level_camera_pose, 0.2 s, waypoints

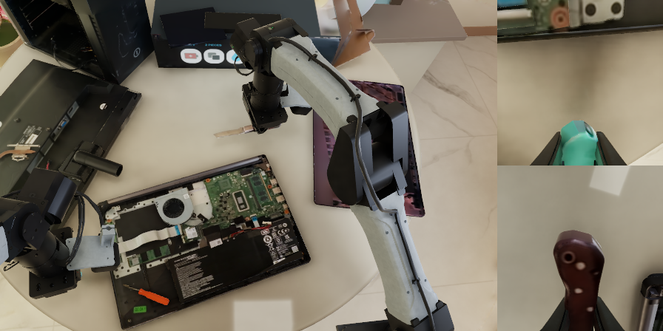R 61 662 460, -2 100 1, 31 2 -95, 16. L -281 683 139, -1 100 -6, 29 -5 -95, 22. Camera 713, 5 88 48, 100 -5 0
R515665365498600501531502405016 L430671285499600494529495405022

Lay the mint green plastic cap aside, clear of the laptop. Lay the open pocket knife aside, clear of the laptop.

R515673365500600498528498404000 L430674288499600499529499404000
